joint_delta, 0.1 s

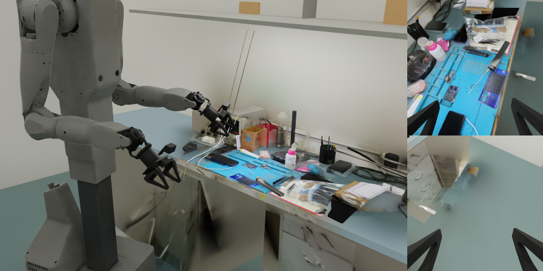R joints 6 -9 -1 96 -1 -39 0, 593 -297 226, 78 -8 -62, 0 -99 13, 89. L joints -6 8 0 -98 0 40 -1, 592 289 234, 78 9 -61, -1 -99 -16, 89. Torso joints -65. Base. Camera 1223 -1444 879, -38 86 -34, 91 40 0

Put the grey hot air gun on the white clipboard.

R500500500500500500500499 B510499500
